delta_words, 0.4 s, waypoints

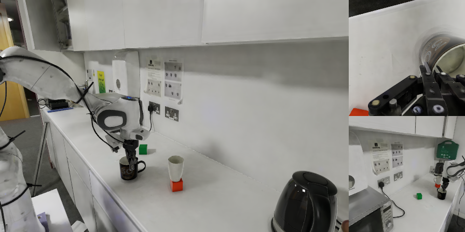R -195 498 737, -3 100 2, -51 -3 86, 5. Camera 577, 1 30 95, 100 -3 0

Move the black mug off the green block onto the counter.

R right 3 down 6 near 8 tipnear 1 ccw 1 tipright 2 close 1
